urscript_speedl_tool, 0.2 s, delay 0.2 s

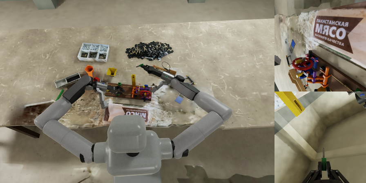R 29 857 662, -89 -14 43, -27 -59 -76, 10. L -122 1018 553, 75 65 13, -65 76 -7, 19. Camera 1145, -1 88 48, 100 1 0

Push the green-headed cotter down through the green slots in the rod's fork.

speedl(in_tool([0.083, 0.024, -0.018, -0.10, 0.90, -0.62]), a=5) # right
rq_move(255) # right
speedl(in_tool([0.000, 0.000, 0.000, 0.00, 0.00, 0.00]), a=5) # left
rq_move(189) # left
